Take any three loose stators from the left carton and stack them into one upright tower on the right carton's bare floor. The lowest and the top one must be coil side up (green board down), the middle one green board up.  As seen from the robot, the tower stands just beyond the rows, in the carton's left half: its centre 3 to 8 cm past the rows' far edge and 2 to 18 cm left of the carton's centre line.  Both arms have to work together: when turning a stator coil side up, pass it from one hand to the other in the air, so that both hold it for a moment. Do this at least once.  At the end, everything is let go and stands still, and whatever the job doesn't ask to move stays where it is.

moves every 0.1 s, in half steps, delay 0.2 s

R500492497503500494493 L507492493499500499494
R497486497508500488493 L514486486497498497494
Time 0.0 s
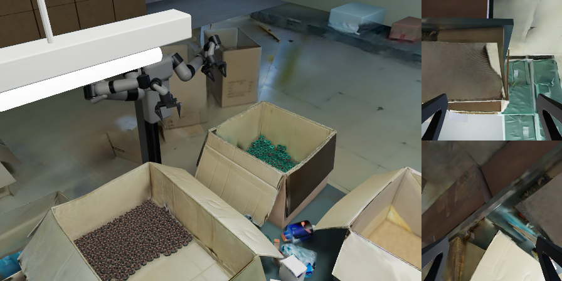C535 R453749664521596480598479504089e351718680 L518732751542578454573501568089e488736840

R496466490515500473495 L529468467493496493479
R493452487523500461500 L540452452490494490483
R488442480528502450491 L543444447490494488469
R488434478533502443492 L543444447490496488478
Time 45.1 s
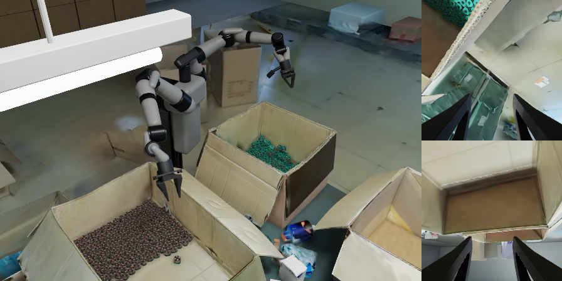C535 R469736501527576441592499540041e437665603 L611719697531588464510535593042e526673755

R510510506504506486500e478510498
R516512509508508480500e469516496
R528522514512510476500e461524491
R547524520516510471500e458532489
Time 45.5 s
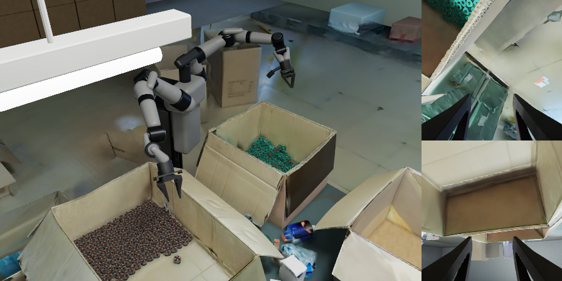C535 R470738502529576442593493537041e434667603 L611719697531588464510535593042e526673755

R571526530519506467500e460538485
R596522540522502465500e466544482
R623518552525496466500e474548477
R652506568525490466500e488548473
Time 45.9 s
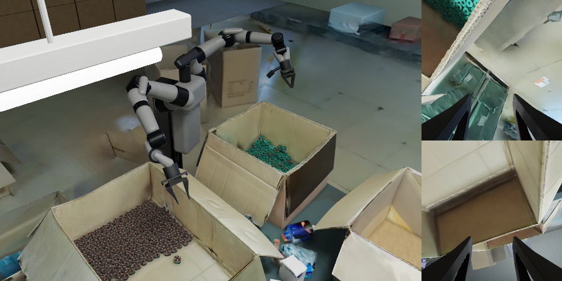C535 R486745509543576452590467530041e427675599 L611719697531588464510535593042e526673755

R675492590525482471500e505546470
R690472614525474475500e521540471
R700452638523466479500e539530470
R697436660518460486500e552518474
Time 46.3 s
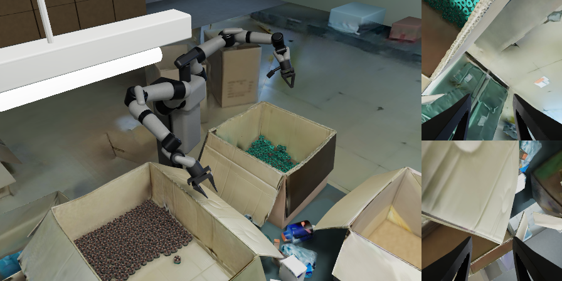C535 R515746525559575470580449532041e427683595 L611719697531588464510535593042e526673755

R685426685511454494500e568502482
R666414701502450499500e578486493
R641408713495448503500e582472504
R611416717489450508500e581460516
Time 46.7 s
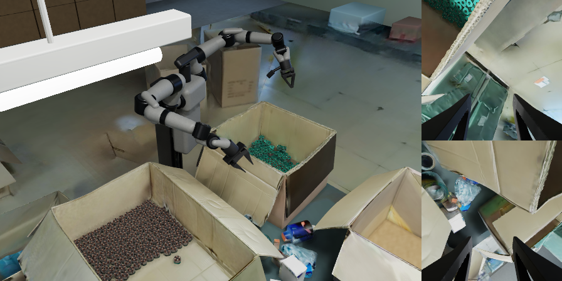C535 R554732566566575499564444553041e441683592 L611719697531588464510535593042e526673755

R579434712481452515500e580450530
R551448702475454518500e574444542
R529460682468458517500e565440554
R511474657466464518500e554442559
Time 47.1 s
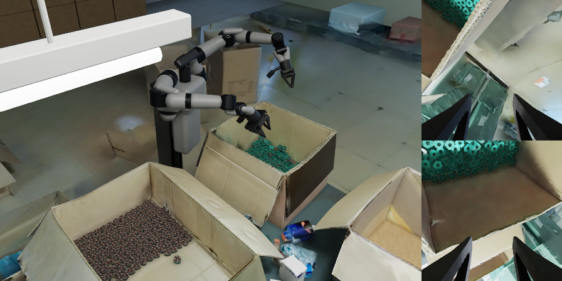C535 R569720607556583507548461579041e455675597 L611719697531588464510535593042e526673755

R497486635466470518500e547446563
R490494609467476515500e536452563
R486502584469482514500e527460558
R486504562474486511500e521470548
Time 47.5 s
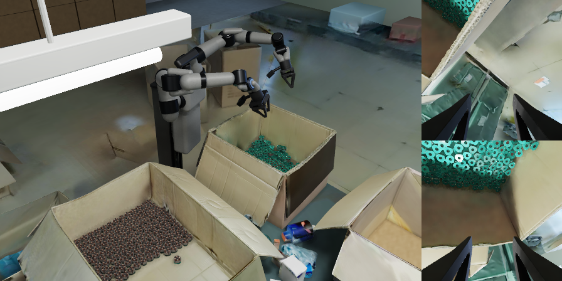C535 R569718631546589498535484592041e464666607 L611719697531588464510535593042e526673755

R489504542481490508500e513478536
R492504520489496506500e505488522
R495502507e503494510
hold
